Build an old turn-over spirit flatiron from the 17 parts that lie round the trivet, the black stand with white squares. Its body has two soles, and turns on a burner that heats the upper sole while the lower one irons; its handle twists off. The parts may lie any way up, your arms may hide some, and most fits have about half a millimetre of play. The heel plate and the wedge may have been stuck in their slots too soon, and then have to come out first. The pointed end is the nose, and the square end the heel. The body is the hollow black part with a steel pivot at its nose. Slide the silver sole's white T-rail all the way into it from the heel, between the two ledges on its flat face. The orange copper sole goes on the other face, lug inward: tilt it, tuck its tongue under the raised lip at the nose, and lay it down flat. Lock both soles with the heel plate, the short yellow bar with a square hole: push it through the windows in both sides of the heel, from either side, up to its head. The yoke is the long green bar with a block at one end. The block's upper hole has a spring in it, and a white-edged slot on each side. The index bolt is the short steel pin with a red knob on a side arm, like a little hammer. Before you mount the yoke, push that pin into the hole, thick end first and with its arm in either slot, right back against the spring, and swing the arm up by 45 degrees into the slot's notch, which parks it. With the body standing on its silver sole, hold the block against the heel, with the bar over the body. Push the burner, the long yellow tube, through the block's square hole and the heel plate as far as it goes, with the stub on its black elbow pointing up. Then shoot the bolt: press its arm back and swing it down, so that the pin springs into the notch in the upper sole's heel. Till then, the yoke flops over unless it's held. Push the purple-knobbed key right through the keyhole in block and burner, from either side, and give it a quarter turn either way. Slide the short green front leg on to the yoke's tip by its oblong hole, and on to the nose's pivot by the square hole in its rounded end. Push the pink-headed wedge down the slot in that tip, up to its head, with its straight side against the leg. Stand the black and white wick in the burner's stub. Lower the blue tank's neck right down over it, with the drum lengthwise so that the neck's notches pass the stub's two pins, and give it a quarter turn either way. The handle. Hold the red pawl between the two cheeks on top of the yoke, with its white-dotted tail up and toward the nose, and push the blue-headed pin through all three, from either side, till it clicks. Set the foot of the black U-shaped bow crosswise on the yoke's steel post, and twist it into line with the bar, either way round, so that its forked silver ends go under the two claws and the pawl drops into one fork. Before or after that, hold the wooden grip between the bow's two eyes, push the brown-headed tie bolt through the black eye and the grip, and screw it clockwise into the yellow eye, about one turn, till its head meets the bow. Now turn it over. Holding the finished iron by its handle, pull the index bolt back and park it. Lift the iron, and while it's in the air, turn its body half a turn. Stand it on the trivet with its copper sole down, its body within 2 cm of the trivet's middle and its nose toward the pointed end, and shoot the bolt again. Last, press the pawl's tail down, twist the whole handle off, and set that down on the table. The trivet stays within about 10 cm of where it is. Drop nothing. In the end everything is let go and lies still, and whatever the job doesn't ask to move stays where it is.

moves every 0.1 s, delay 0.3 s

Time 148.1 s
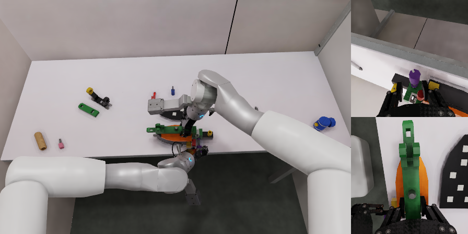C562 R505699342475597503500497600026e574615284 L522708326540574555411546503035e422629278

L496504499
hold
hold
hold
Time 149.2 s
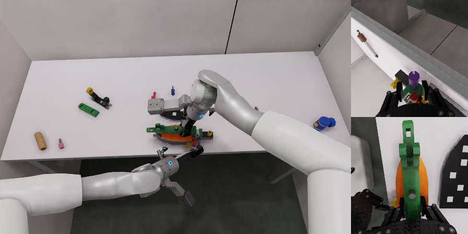C562 R505699342475597503500497600026e574615284 L521709325561558553430571504035e409636270

L509509508
L507508507
L504505504
L500504501
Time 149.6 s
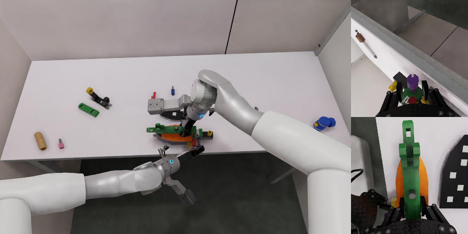C562 R505699342475597503500497600026e574615284 L523711327562558553430571503035e411638270

L498504499500500500464
L498504499500500500464
L498502500500500500478
L499501500500500500481
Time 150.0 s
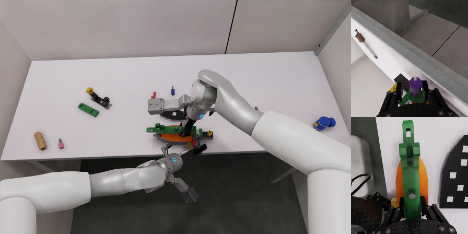C562 R505699342475597503500497600026e574615284 L524712329562557553430572504029e413639271

L499501500500500500481
L499501500500500501481
L499501500500499507490
L499501500500499513490
L499500500500500516490
L499500500500500517490
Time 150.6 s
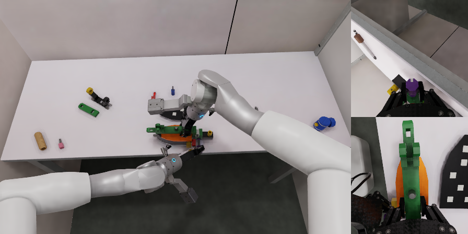C562 R505699342475597503500497600026e574615284 L524712329561559554429570503020e414638271

L499500500500500517490
L499500500500500517490
L499500501500500517490
L499500501500499517490
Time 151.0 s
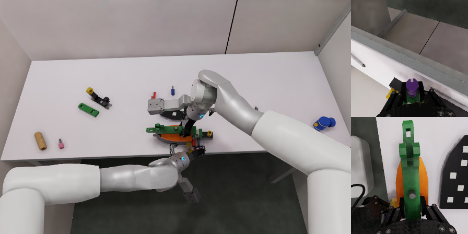C562 R505699342475597502500497600026e574615284 L523713328545571554415552502020e421634276

L499500501500499517490
L499500501500500517490
L499500501501500517490
L499500501501500517490
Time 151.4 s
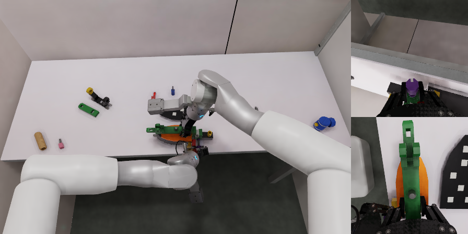C562 R505699342475597502500498600026e574615284 L523713328525580554404530501020e432629281

L500500501500500515490
L500500501500499512490
L500500501500500506490
hold
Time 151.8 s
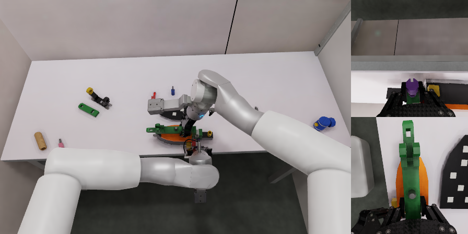C562 R505699342475597502500498600026e574615284 L522713328505584555400506500020e445626283

hold
hold
L500500500500500500514
L500500500500500500511
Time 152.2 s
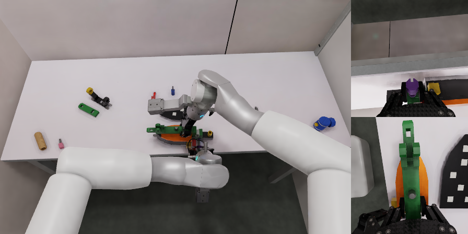C562 R505699342475597502500497600026e574615284 L522713328498584555400498500020e451625283

L499500500500500500509
hold
hold
hold
L500490495
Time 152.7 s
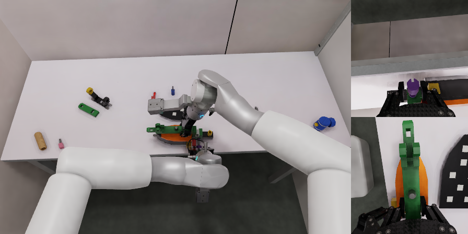C562 R505699342475597503500497600026e574615284 L522713328498584555400498500030e450624283

L501481489
L502480489
L502484491
L501491495e502487502
L501496499e503489502
L500498502
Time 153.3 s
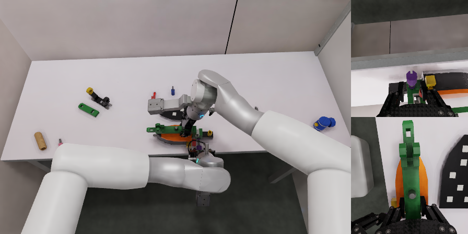C562 R505699342475597503500497600026e574615284 L522707324498584554400498500030e449622284

hold
hold
hold
L488491498500500501520
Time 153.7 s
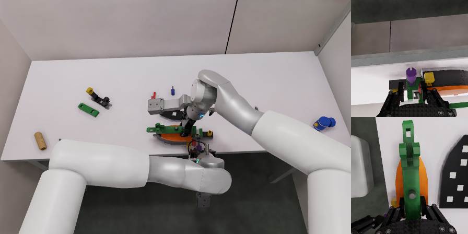C562 R505699342475597503500497600026e574615284 L522706324498584555400498500030e449618284

L476483497499501502520
L459475499498500503512
L449471499497499503500e461458499
L442471504497493500500e457456495
L438470511499488499500
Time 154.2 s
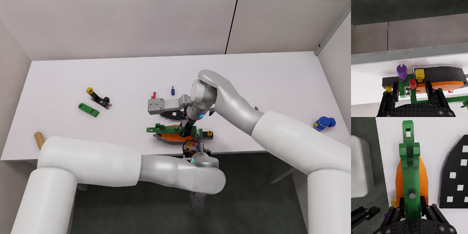C562 R505699342475597503500497600026e574615284 L515702323497585553400496501048e443614284

L437478513498481495500
L438482515497477492500
L438488521498476492500e461482481
L438492525499475492500e469481482
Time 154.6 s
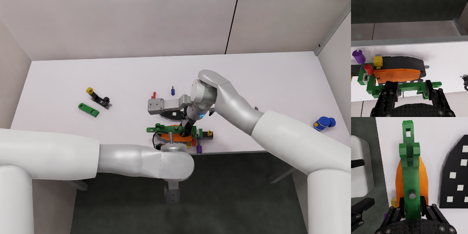C562 R505699342475597503500497600026e574615284 L491691324491587548401496488049e425601282

L436496531500477496500
L437502532499479497500
L441510531499482499500
L441515532499484500500
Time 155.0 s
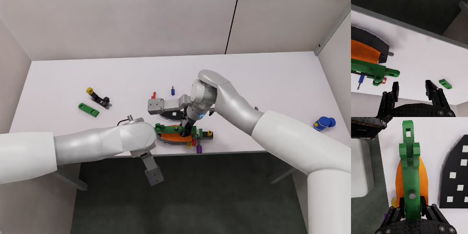C562 R505699342475597503500497600026e574615284 L467687333485590541411506455049e410597275

L443519532498486502500e503504503
L442520533498487504500e510506507
L446521535500490505500
L450524534501492505500
